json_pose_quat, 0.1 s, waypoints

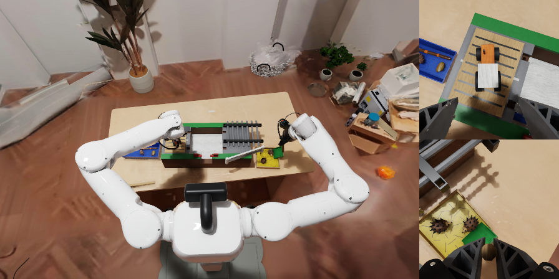R 469 -397 179, 36 12 -93, 65 -74 15, 12. L 472 153 238, 35 11 -93, 28 -96 0, 62. Camera -173 -20 1273, 52 0 -86, -4 -100 -2
{"right": {"position": [0.469, -0.397, 0.179], "rotation": [0.009, 0.913, 0.359, 0.192], "gripper": 0.012}, "left": {"position": [0.472, 0.153, 0.238], "rotation": [0.028, -0.972, -0.141, -0.186], "gripper": 0.062}}

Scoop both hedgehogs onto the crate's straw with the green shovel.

{"right": {"position": [0.467, -0.426, 0.192], "rotation": [-0.042, 0.913, 0.343, 0.216], "gripper": 0.000}}
